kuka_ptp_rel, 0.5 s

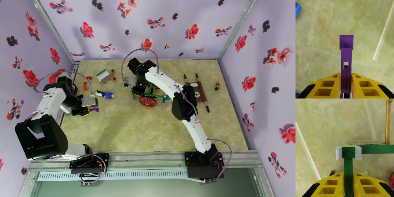R joints 42 138 133 -72 -8 -32, 377 50 102, 7 24 -97, 96 -28 0, 10. L joints 14 84 62 -66 15 89, 250 328 113, 8 -24 -97, -96 -27 -1, 12. Camera -106 -5 847, 50 -1 -86, -1 -100 0

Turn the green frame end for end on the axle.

R: PTP_REL {A1 0.64, A2 2.42, A3 4.38, A4 -4.89, A5 -0.81, A6 -10.21}
R: GRIP(0.0)
L: GRIP(0.0)
